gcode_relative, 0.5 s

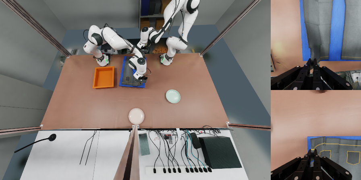R 438 92 199, 2 7 -100, -9 -99 -7, 12. L -2 119 183, -3 0 -100, -11 -99 0, 11. Camera 869 25 1051, -34 -2 -94, 0 100 -2

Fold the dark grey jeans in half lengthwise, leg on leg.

T1 G91 G1 X-6.8 Y-56.5 Z37.4 A6.5 B-0.7 C-0.1 S0.0
T2 G91 G1 X-8.3 Y-67.9 Z30.8 A4.2 B-0.6 C-0.1 S0.0
